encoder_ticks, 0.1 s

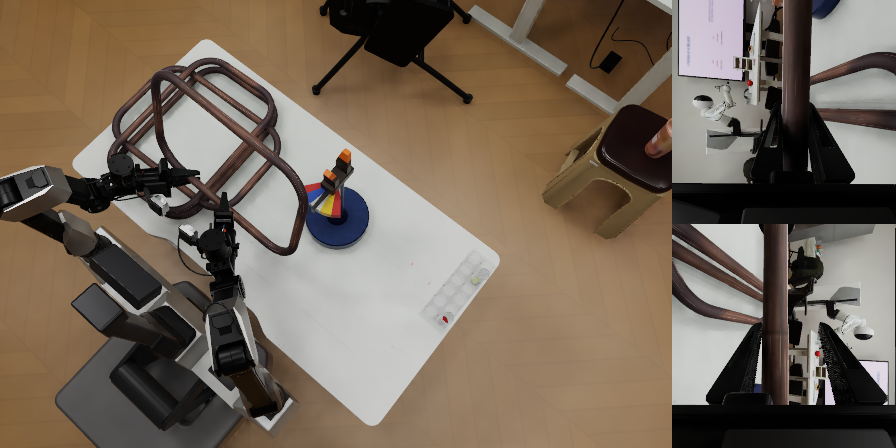R joints 54 107 -51 -40 -11 -75, 305 43 189, 69 68 -25, 33 2 95, 51. L joints -20 89 -18 -57 -16 82, 315 159 169, 74 -63 -24, -32 -2 -95, 19. Camera 120 -469 1435, 24 19 -95, 62 -78 0
2665,3266,1469,1589,1922,1193,51,1820,3058,1849,1403,1862,2981,19

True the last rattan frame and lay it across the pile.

2716,3284,1444,1614,1856,1190,52,1940,3052,1890,1372,1764,2995,0
